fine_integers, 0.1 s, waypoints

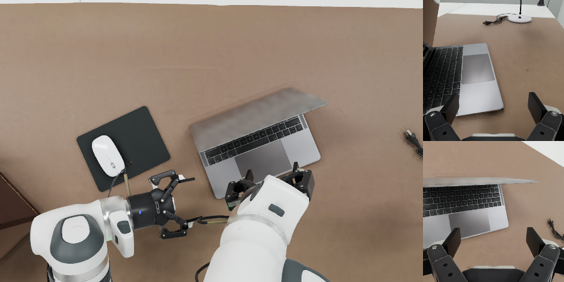R 463 -109 256, 49 -31 -82, 14 -90 42, 87. L 401 41 100, 18 -91 -37, -98 -19 -1, 88. Camera 454 20 879, 11 -2 -99, -1 -100 1
46318,-10859,25595,26542,3390,6530,8740,40131,4098,9954,16474,-13631,11252,8780

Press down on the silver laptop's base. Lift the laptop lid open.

45840,-11285,25861,26406,3380,6857,8775,39485,4845,10796,16533,-13588,11048,8780
